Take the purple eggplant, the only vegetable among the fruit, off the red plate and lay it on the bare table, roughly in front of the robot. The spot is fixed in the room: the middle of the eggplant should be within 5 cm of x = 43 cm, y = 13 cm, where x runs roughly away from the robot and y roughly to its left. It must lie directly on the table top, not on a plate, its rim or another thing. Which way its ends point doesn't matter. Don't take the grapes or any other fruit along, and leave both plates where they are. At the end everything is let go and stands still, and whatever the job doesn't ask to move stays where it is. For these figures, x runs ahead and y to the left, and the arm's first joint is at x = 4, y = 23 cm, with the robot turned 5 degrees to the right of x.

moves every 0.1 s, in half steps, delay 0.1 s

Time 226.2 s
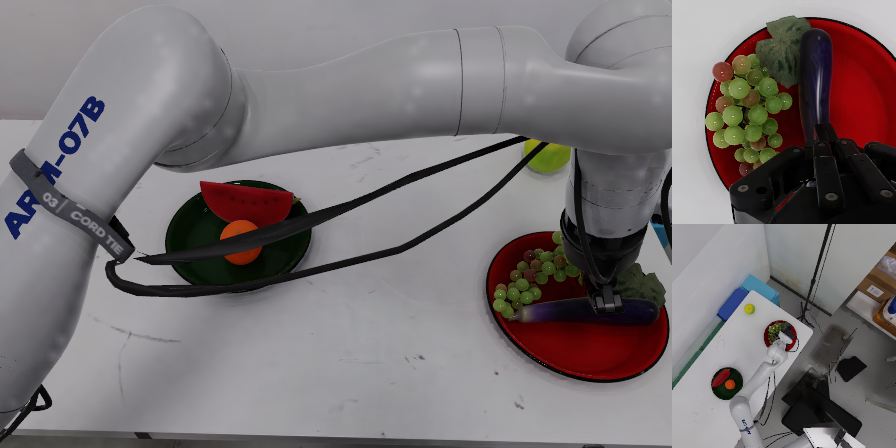C550 R583637338535592515497518402000e470554325

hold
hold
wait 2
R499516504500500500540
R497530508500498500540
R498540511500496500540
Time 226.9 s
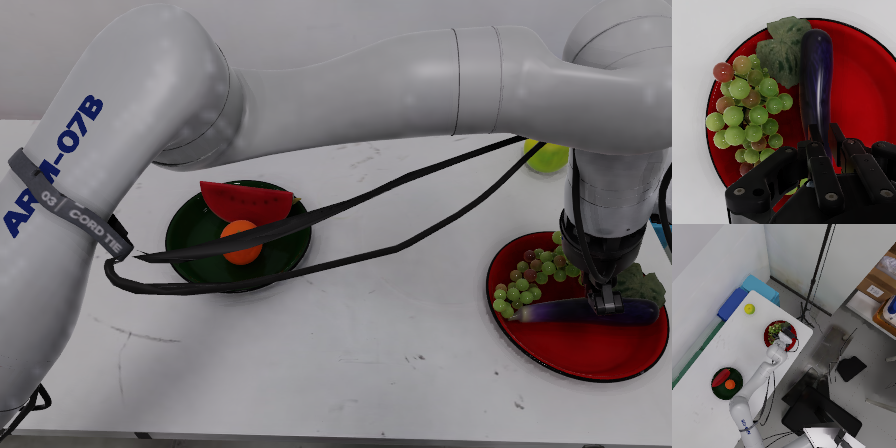C550 R583638339535592516497518402020e469554325

R501540510500498500520
R506540506500498500508
R508538506
R511538502
R512540501
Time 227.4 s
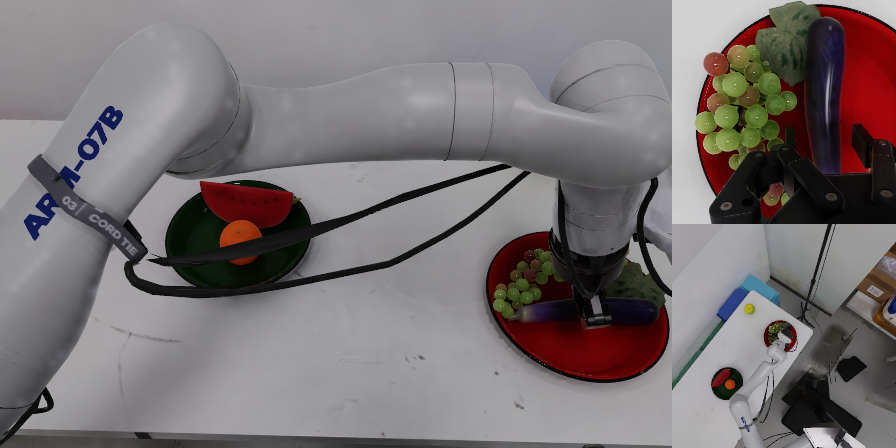C550 R584647341535592516499518402050e470559327

R513538502
R513536502
R512530501
R507524500
R504518501
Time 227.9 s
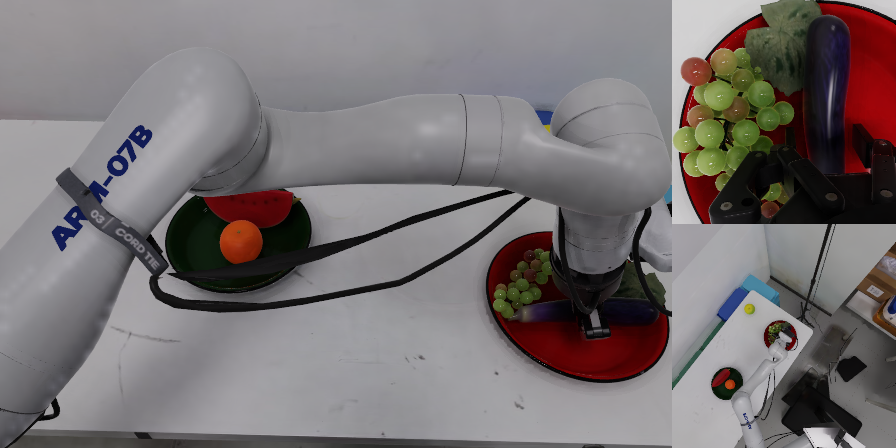C550 R587655341535592516499518402050e473563328

R504516501
R503510502
R502504501
hold
hold
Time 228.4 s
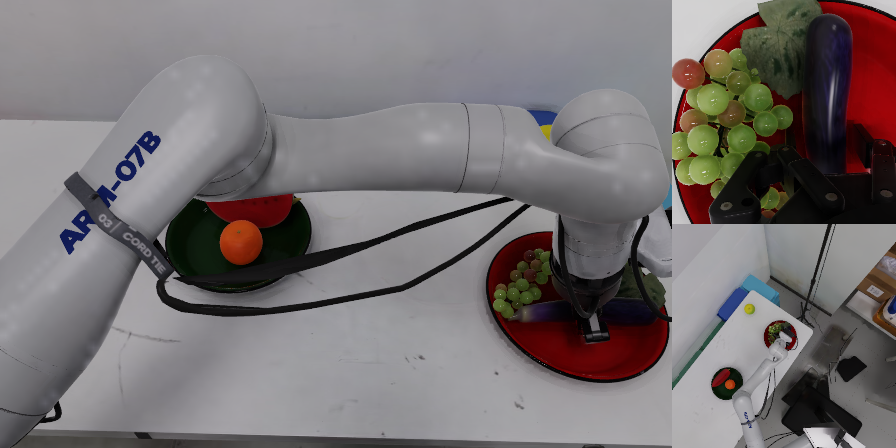C550 R587657341535592516499518402050e474565328

hold
R502506501
R503510499
R503510499
R501504498
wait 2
